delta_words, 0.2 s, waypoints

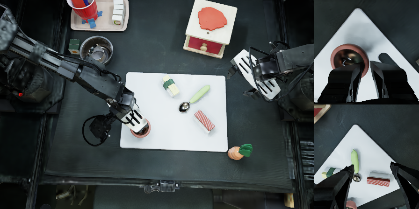R 246 722 275, -14 98 15, 65 20 -73, 61. L -80 785 175, 10 99 -11, -67 15 73, 10. Camera 845, -1 96 28, 100 1 0

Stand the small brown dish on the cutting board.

R right 0 tipaway 0 open 1 L right 9 down 2 away 3 tipnear 1 tipright 1 close 9
